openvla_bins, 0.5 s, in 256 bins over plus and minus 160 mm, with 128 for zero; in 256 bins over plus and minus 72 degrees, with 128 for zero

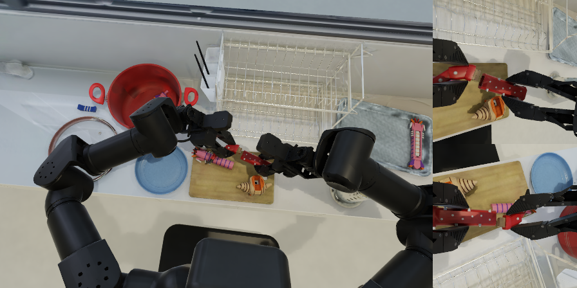R 146 61 909, -37 11 92, 42 -87 27, 32. L 45 13 930, 56 32 77, -15 95 -29, 28. Camera 1019, 0 -29 -96

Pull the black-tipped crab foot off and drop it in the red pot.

127 129 127 128 128 128 0 119 123 129 128 128 128 0
